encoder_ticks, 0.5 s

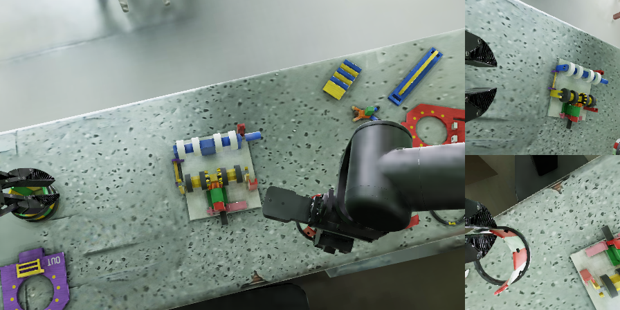R joints -149 -45 142 -143 -128 56 -18, 234 -203 168, 2 -1 -100, 91 -42 2, 5. L joints -101 90 -97 -119 43 34 -61, 401 301 212, 14 -56 -82, -97 -25 0, 26. Camera 148 -13 1018, 31 -5 -95, -17 -99 0
354,1535,3663,417,597,2685,1839,5,899,3070,944,699,2541,2432,1354,26

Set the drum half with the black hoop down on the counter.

459,1571,3685,418,610,2609,1764,0,899,3070,944,699,2541,2432,1354,27
